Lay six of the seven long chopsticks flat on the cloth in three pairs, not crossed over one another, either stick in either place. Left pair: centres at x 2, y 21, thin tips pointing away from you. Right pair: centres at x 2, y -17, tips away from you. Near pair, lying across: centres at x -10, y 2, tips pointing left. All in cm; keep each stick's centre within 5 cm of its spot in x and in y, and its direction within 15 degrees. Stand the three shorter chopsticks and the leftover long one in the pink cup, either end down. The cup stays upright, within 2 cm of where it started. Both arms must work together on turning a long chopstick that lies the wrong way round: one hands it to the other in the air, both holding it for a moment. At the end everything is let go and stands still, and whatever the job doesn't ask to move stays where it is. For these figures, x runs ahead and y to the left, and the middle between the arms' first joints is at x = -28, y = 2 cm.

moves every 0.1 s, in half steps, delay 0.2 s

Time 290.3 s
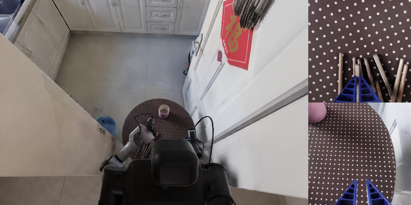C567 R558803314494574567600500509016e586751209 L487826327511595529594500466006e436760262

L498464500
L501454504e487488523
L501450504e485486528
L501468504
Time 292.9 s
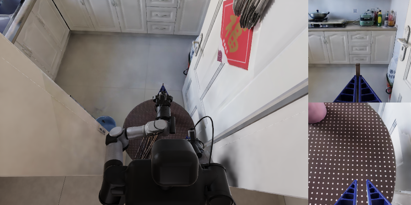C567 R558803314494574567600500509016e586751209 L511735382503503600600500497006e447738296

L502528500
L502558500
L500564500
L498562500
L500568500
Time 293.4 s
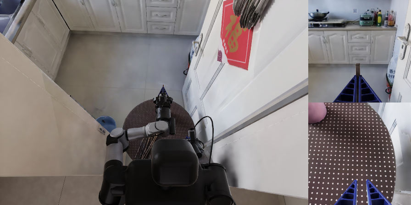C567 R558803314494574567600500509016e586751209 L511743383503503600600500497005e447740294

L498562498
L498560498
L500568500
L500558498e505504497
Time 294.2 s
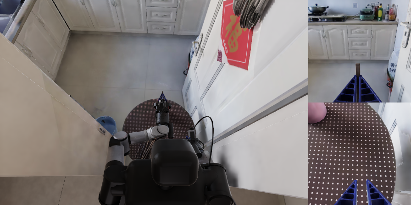C567 R558803314494574567600500509016e586751209 L512765383503503600600499497006e450745291

L500502500500500500505
hold
hold
hold
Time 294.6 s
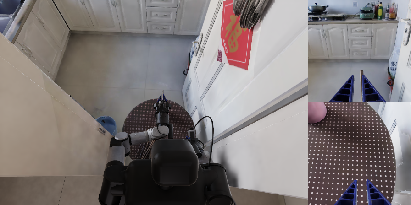C567 R558803314494574567600500509016e586751209 L511767383503503600600500497014e450745290

L499490486
L499478476
L498460462
L498448451
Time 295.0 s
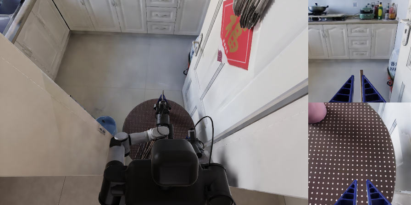C567 R558803314494574567600500509016e586751209 L511765380503503600600500497014e449745290

L500466469
L500490490
L496502499
hold
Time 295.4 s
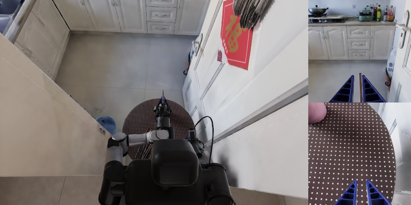C567 R558803314494574567600500509016e586751209 L512758374503503600600500497014e446745290

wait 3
L496518501490502502500
L496536501480504504500
L494552499473504506500
L493564495468504505500
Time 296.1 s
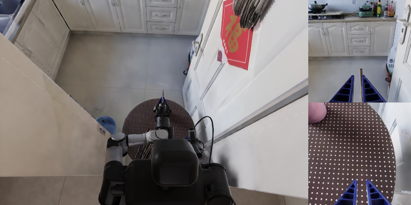C567 R558803314494574567600500509016e586751209 L511761374504509600600501496014e445745290

L491566488466504505500
L490564482465506508500
L488556472467506507500
L484552463466504505500
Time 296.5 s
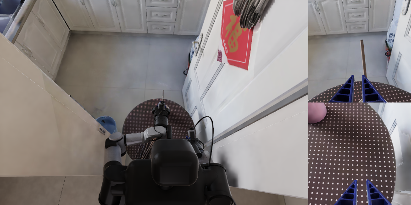C567 R558803314494574567600500509016e586751209 L509777371507536593599505491014e442745290

L483550457466504505500
L480546455467504507500
L488526474480502504500
L488526474482504504500
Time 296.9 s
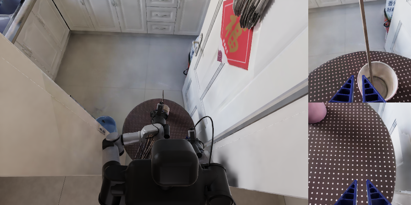C567 R558803314494574567600500509016e586751209 L506789362507559580599507486014e439744290

L483542457471504506500
L486528470480502504500
L488524472482502502500
L482540455470504504500
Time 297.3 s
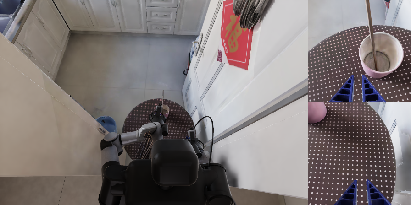C567 R558803314494574567600500509016e586751209 L503795355507571570598508482014e437743290

L485530468478502505500
L486528470482502504500
L480540455473504506500
L480532465479502507500
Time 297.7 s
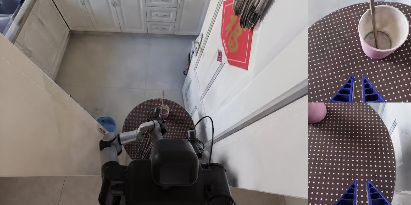C567 R558803314494574567600500509016e586751209 L501802347507582556597507478014e436743289

L481528467480502504500
L481538451473504506500
L480532463479502507500
L481526461478502505500
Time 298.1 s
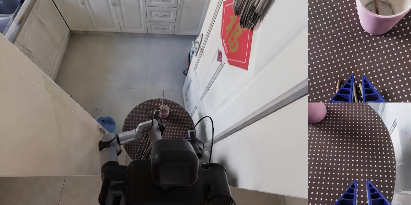C567 R558803314494574567600500509016e586751209 L497810337504592540596507474014e435743289

L478530445472502504500
L479526458478502505500
L476520456479502507500e491490506
L473518442475504505500e487488507
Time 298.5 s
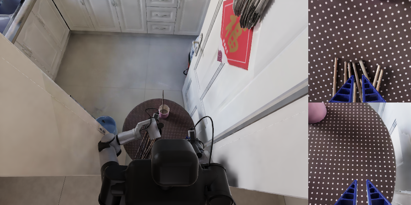C567 R558803314494574567600500509016e586751209 L494815329503597525596505471014e434744288

L476512456481504506500
L476510454479502507500
L476508446477502505500
L478506454478502505500
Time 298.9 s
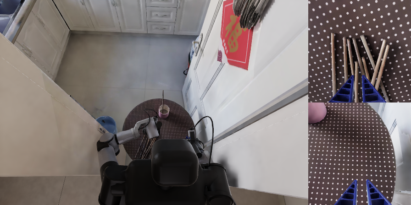C567 R558803314494574567600500509016e586751209 L489818316499600507594503467014e432742289

L484504475488502503500e490482512
L488502482490502502500e491478516
L486498481491502504500
L487498478491502504500
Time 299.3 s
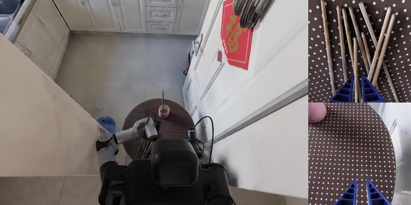C567 R558803314494574567600500509016e586751209 L486819309497600495594501466014e431741289

L488500482492502502500
L491500486494500501500e494484511
L491500488494500501500e495480515
L494498493497502503500
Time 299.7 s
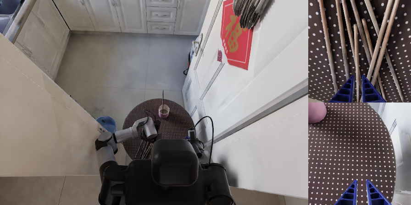C567 R558803314494574567600500509016e586751209 L484819304495599488594500465014e430740290

L494500493
L494500491496500501500
L494500489494500501500e498486511
L494500493e499482513
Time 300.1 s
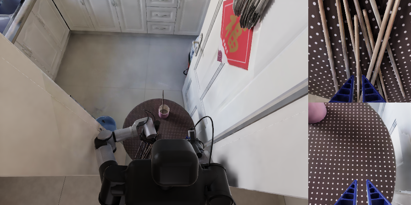C567 R558803314494574567600500509016e586751209 L483819302495599485593500464014e429737292

L497500505
hold
hold
hold
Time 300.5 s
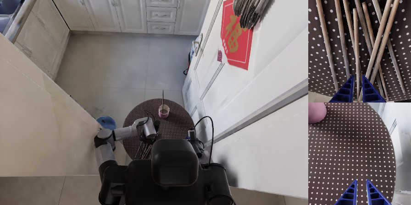C567 R558803314494574567600500509016e586751209 L482819301494598484593500464014e429736293

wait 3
L500518500
L500538500500502500500
L497536497
L497528495
L500518498
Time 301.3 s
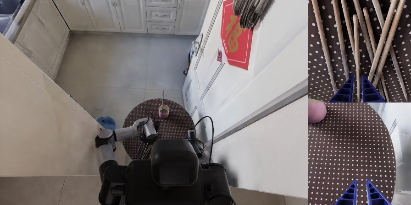C567 R558803314494574567600500509016e586751209 L482824302494599484593500464014e430737293

L499514496
L500506498500500500486
L500504498500500500486
L502502498
